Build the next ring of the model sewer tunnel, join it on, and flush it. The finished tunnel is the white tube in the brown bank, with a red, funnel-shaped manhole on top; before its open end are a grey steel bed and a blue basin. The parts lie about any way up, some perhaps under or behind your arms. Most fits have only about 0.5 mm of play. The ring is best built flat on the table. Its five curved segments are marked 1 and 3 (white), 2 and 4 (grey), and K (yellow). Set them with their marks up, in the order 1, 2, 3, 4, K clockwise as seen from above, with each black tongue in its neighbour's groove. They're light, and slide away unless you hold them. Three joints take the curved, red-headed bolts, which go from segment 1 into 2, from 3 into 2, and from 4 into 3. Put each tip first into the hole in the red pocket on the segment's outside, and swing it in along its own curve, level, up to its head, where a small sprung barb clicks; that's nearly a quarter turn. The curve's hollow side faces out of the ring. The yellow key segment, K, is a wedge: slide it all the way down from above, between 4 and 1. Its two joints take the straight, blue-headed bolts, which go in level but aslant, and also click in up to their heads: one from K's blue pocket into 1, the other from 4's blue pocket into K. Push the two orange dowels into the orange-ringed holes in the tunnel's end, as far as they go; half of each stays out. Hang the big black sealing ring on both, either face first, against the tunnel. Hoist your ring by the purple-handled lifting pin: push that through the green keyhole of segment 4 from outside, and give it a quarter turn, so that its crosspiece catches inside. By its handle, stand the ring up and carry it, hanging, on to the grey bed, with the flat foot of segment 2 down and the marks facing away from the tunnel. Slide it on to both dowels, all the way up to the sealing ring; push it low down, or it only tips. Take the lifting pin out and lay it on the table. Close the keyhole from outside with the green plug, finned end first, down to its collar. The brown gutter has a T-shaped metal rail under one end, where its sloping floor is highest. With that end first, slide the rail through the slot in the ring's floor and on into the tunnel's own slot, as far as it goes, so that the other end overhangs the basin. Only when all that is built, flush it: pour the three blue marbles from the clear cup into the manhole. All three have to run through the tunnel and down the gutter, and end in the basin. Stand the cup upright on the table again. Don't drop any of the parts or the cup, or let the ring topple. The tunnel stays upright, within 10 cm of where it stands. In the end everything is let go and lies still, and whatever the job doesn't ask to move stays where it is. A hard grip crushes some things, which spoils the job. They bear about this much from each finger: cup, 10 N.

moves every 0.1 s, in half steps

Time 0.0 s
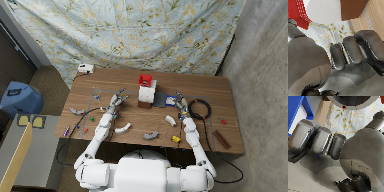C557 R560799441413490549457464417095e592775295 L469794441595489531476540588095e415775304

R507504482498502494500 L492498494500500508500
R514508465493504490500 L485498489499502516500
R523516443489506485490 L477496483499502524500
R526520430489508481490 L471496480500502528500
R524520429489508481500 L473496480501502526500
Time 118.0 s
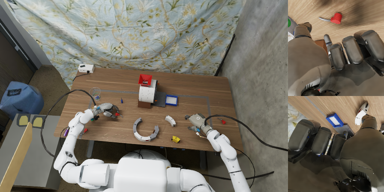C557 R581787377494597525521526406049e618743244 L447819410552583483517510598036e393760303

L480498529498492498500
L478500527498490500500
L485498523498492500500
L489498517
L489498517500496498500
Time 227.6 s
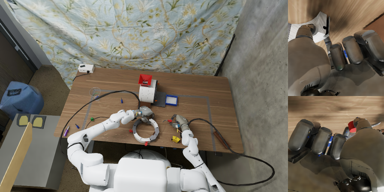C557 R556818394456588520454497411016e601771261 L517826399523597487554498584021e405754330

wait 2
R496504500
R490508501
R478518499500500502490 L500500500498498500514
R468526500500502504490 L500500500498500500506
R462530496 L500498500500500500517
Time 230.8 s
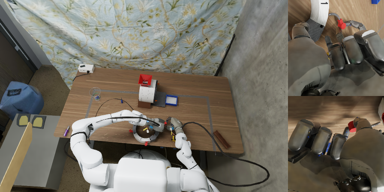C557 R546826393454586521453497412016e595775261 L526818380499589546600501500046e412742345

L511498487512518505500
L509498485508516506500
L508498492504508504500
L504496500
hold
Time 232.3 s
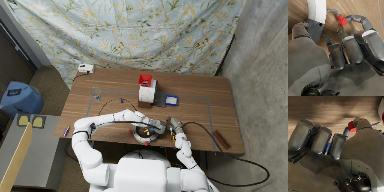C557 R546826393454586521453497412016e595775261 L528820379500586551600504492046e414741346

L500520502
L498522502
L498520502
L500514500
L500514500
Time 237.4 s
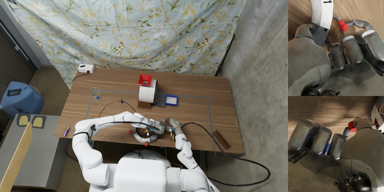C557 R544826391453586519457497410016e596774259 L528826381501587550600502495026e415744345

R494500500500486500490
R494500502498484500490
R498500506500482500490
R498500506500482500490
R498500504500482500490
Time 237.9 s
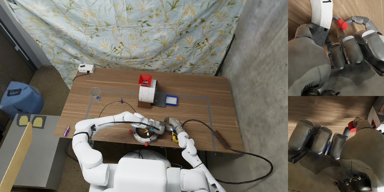C557 R543826392450586512470496405016e601771263 L528826380501587550600502495026e415744345

R496500504500482500490
R496500504500482498490
R496500504500482498490
R496500500498488500490
hold
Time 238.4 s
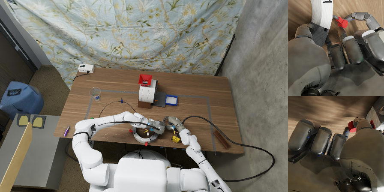C557 R542826393450586506482497402016e605769267 L528826380501587550600502495026e415744345

hold
hold
hold
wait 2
R498500500502494502490
R496500502504488504490
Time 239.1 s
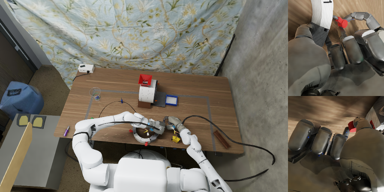C557 R542826392449586505485497401016e606768268 L528826380501587550600502495026e415744345

R496500502502484502490
R496500504500484500490
R494500504500484500490
R494500504500482500490
R494500504500482500490
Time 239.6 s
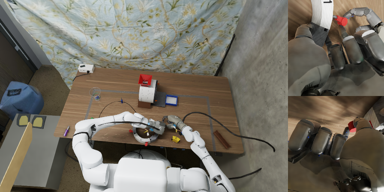C557 R541826393448585498499497400016e608766273 L528826380501587550600502494026e415744345

R494500504500482500490
R494500504500484500490
R492500502500484498490
R494500502500490498490
hold
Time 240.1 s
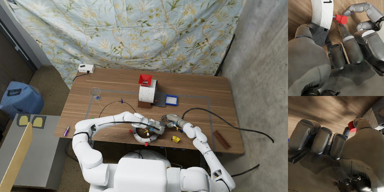C557 R540826394449586492511497401016e609765280 L528826380501587550600502495026e415744345

hold
hold
hold
R496502500502492502490
R494502502502484504490
R494500502502482504490
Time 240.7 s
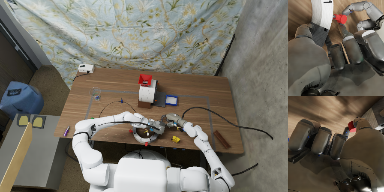C557 R539826394448585490517499402016e609765283 L528826380501587550600502495026e415744345

R494500502500482502490
R492500502500482500490
R492500504500480500490
R492500504500480500490
R492498504500482500490
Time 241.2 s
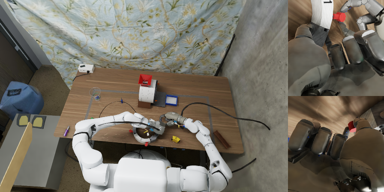C557 R538827394450585481533499406016e608764292 L528826380501587550600502494026e415744345

R492498502500482500490
R492498502500482500490
R494498504500490500490
R496498504
hold
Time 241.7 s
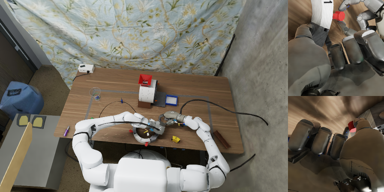C557 R537827395452585477542498409016e606764300 L528826380501587550600502494026e415744345

hold
R496500500500492502490
R494500498502484504490
R492500498502480502490
R492498500500480500490
R492498500500480500490
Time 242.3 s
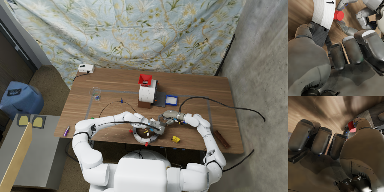C557 R536827394454584471553499415016e603762309 L528826380501587550600502494026e415744345

R490498503500480500490
R490498503500480500490
R490498501502480500490
R492498500502480500490
R492498498500480498490
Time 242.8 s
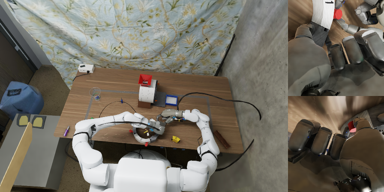C557 R534827394459584465565500424016e596759322 L528826380501587550600502494026e415744345

R494498500500488498490
R496498500
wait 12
R498500496500498500490
R498500496500496500490e495492512
R498500494e493490514
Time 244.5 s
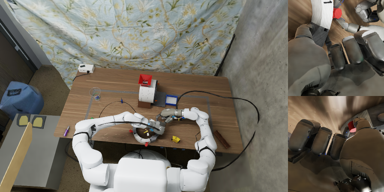C557 R534826394462584462569499428016e592756328 L528826380501587550600502494026e415744345

R498502494
R498502494e496496506
R498502494
R498502494
R498502496e494498506
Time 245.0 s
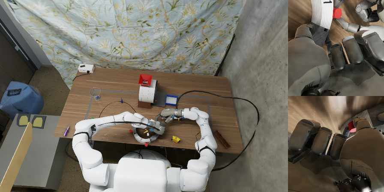C557 R534826394462584462569499428016e592755328 L528826380501587550600502494026e415744345

R498502496e494498506
R498502494
R498502494
R498502494e496498504
R500502494e494498506
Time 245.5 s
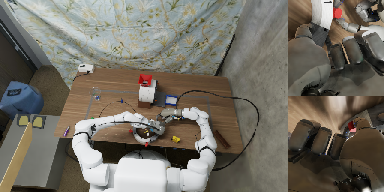C557 R534826394462584462570499428016e593755328 L528826380501587550600502494026e415744345

R500502494e494498506
R498502494
R498502494e494498506
R498502494e494498506
R500502494e494498506
R500502498e498500502
R500502500500502500490e502500498
R500502502500504500490
R502502504500508500490
R502502506500508500490
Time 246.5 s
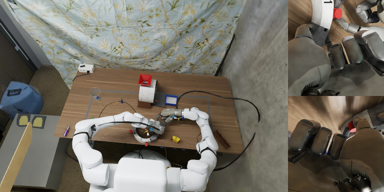C557 R534826395461585463568499426016e594756326 L528826380501587550600502495026e415744345

R504502504500506502490e511502489
R504502504
R502504502
hold
hold
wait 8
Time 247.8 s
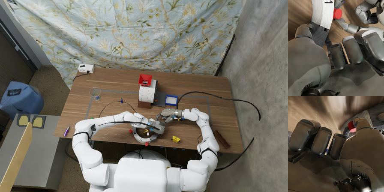C557 R534826395459584464566500425016e595756325 L528826381501587550600502495026e415744345

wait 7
R500500498 L500500498498500500514
R500500498500498500490 L500500498498500500508
R500498494500496500490 L500494496500500500518
R500500494500494498490 L502486494500500500511
R498500494500494500490 L501458486500502498508
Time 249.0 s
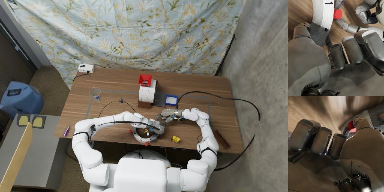C557 R534827395461584463568500426016e595756326 L528824380500587550600503495038e413743345

R498500494500494500490 L499436480
R498498494500496500514 L471446490506504500500
R498498496500498500506 L444468497512506499500
R496500496 L436486500510504499500
R498496500500500500509 L436494496508504500500
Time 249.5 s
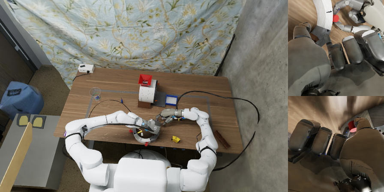C557 R534827394462584462569499428020e594755328 L518815379503583556600502492039e403738341

R498494500500500500510e508490504 L432498496510506499500
R500492500500500502505e508488506 L424502496510506501500
R504496498 L448502495506504502500
R504480504 L450500495506504500500
R507464510 L440500495510506497500
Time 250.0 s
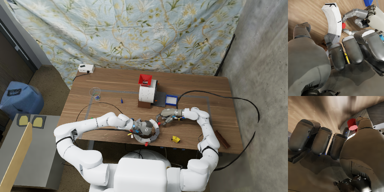C557 R534825394462584462569499428025e596754327 L503815379506578563599503487039e392733332

R509458512 L422504496510506499500
R504472508 L450504493
R508476500502504500505 L452502495506502502500
R514474493500510500505 L442500495510506499500
R521474485500514500500 L424504494510506499500
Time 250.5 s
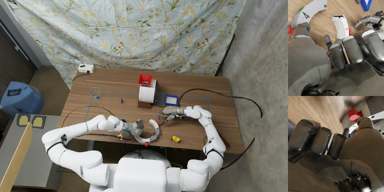C557 R537818395460584464565499424029e604752320 L488814380509571570598505482039e383727322

R515486485500510500500 L448506493
R519492473502518500500 L479506491
R526492462502530502500 L502502492
R539496444500536500505 L502502492
R539502438498536498505 L502502494
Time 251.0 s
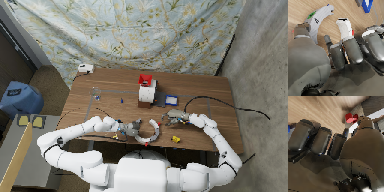C557 R543815390453585477545500411032e619747299 L483815380509570571598505482039e380725318

R534500436498536498500 L502502494e500510494
R532502436498536498500 L502502496e500510494
R532504436498534498500 L502502498
R530506434498534496500
R530506436496534496506
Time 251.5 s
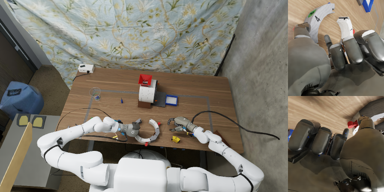C557 R552814381449586493517502401033e629729281 L483815379509571570598505482039e380726317

R528502434496536498506
R534498432498544500505e486514353
R542494426498554500500e474536317
R543494437498546500500e473536337
R559492443498544498500e470522353
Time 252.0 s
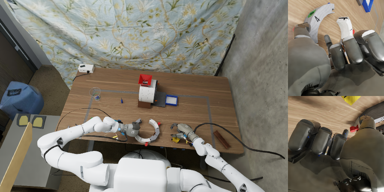C557 R558814370451587507489501401040e626732258 L483815379509571570598505482039e380726317

R545492453498536500500
R520494465500526502500
R507496480500514504500
R505496484500510502500
R509494487500512500500
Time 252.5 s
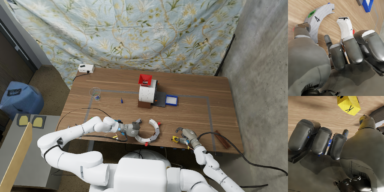C557 R563813364453587515472501404040e622733243 L483815379509571570598505482039e380726317

R507494486500512502500
R507496486500512502500
R507496488502512502500
R505496488502510502500
R503498486500508502500
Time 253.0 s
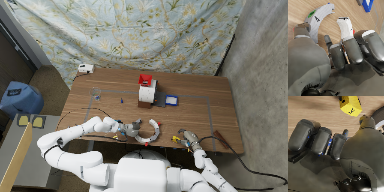C557 R566813361454586520463502407040e619733237 L483815379509571570598505482039e380726317

R502500492
R498498496
hold
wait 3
R490498501504494498500 L500500500494496496500
R484500501506486496500 L498500498490492495500
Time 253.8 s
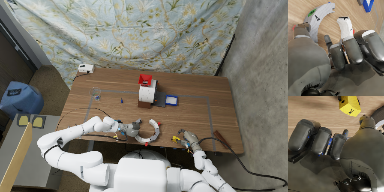C557 R565812360454586521464504407040e619732237 L483815378509573568599503483039e380726317

R472502500510476491500 L492500502481484489500
R466504500515468487500 L490500503477480483500
R460504500515464487500 L484502509475478483500
R460508500515466487500 L484506505473478485500
R460504504517466487500 L484504507473478485500
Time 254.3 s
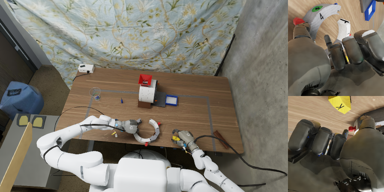C557 R556812361458588521492519402040e623730245 L482815378510585552599487501039e380726316

R460502502515464489500 L486504505473478483500
R462502504515464487500 L484506505473478483500
R462500506517464487500e504516534 L484508503473478485500
R460500506517464487500e500526528 L484508501473478485500
R463498510517468489500 L484508499473478483500
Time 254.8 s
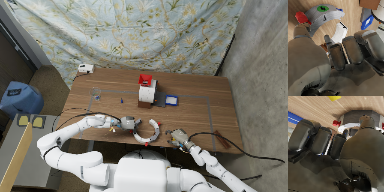C557 R546813360461590521524532408040e625732254 L480814379517593533594475524039e380727316

R465496512517468489500 L484510499473478483500
R460498508517464487500e502520542 L482512499471478486500
R462500508517464485500e496532534 L484510497471478486500
R463496514517468489500 L486510499473478485500e501516490
R463494516517466489500 L488510497471478484496e501518490
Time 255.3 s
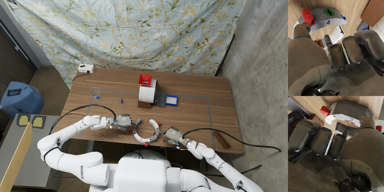C557 R536813361464591522554540425040e626737264 L477815379526595514582470548039e380729314

R463496512517464487500e490544537 L488510497471478484500
R463492514519466487500e484552531 L488510497473480483500
R463488518520468491500 L488508497473480483500
R463490516520466491500 L488510495471478484500
R465492514519466489500 L488510495471478484500
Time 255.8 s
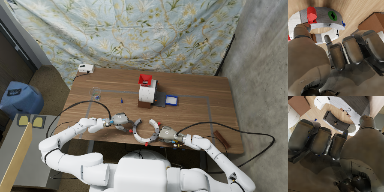C557 R527814361467591525578541453040e623746274 L475815380541591498566472570039e380731313

R465490514519466489500 L490512495471480486500
R465490514517466489500 L490512495471480486500
R465490514517466489500 L490512493471480484500
R465490514519466489500 L488512493471480484500
R465490514519466489500 L487514491471480484500
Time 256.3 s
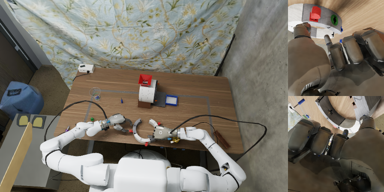C557 R519814362469590529592537485040e619752288 L473815380556581485548483586039e380734312

R465490512517466489500 L490512493471480486500
R461490510518466491500 L489512491471480486495
R461492510517466489500 L489510491471480484495
R456494508517464489500 L491512490483488491500
R455494511517464489500 L495512490494498498500
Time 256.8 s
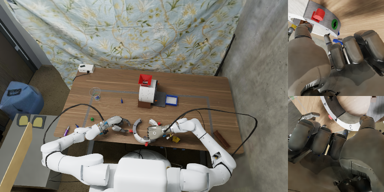C557 R510814363469589533595527518040e612755304 L471817379568571479534496594034e381736310

R448496509517466489500 L500504494
R446498507517466489500 Le500506492
R450498505515466489500e466480576
R458500504514472491500e472474568
R468500508512478491500
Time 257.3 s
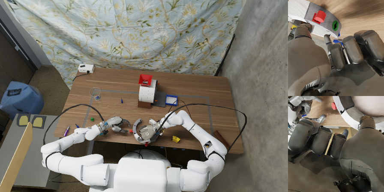C557 R499815364467587536588514545040e604754319 L471817379568570479534496594034e381736309

R482500505506486496500
R484498503504490496500
R486504505506490496500
R484502503506488496500e488480531
R484500503506490496500e490476531
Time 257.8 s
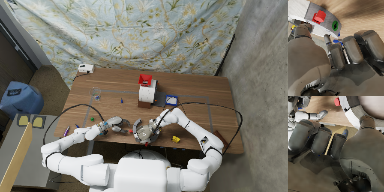C557 R495815364466587537583509554040e600751326 L471817379568570479534496594034e381736309

R486500505506490496500
R486502505506490496500
R490502505504492496500
R496498502
hold
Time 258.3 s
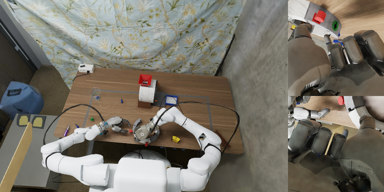C557 R492815364466586537580506559040e597749330 L471817379568570479534496594034e381737309

hold
hold
R500510504 L504510500504498498500
R496520506 L508518498508498494500
R492528508 L512530491507498490500
R490528507 L512532491507496490500
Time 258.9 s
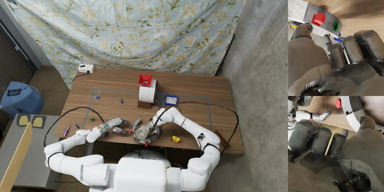C557 R492819366467586538580505560040e596750331 L473820378572568483532489594034e383741310

R492526504 L512532491506496494500
R494516500e498494506 L506520496
R496514500e500492506 L504514498
R500514504 L504512502
R500516508 L506514500
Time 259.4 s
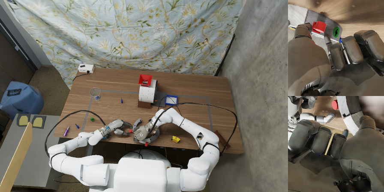C557 R490823366467587537580505560040e595750332 L475824377573566485531487594034e385746310

R498512504 L506514500
R496512504 L504514498
R496514504 L506516498
R496510502 L504512498
R498504500 L502508498
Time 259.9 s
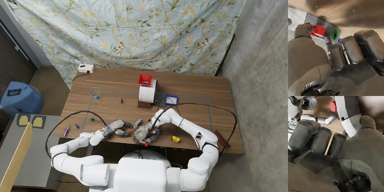C557 R490826367467587537580505559040e594750332 L477827378573566486530487594034e387748311

L500506496
L500504496
L500504498
hold
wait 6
R500500498500500500460 L500500500500500498467
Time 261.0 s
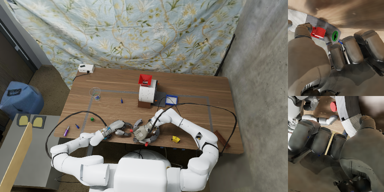C557 R490826367466586537580505560030e594750332 L477827377573566486530487594025e387748311

R500500498500500500460 L500500500500500498467
R500500500500500500484 L498502500500500500487
R500500502500500500484 L498500500500500500487
R500500502500500500484 L498500500500500500487
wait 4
L502500498500502500490
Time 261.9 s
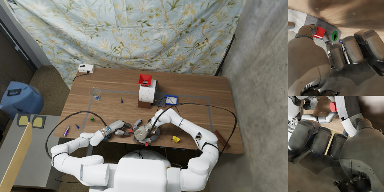C557 R490826367466587537580506560021e593750332 L477827377574566485531487594016e387748311

L502500498500504500490
L504500498500506500490
L506500498
L506500498500504500490
L506500496
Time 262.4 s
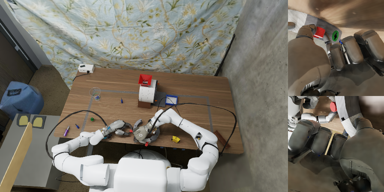C557 R489826367466587537580506560021e593750332 L477827377573566483533487593016e388749312

L504500498
L504500498
L504500498
L504500496
L504500498
L504500498
L504500498
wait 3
L500500500
L496500500500496500490
L494500500500492500490
L492500500500488500490
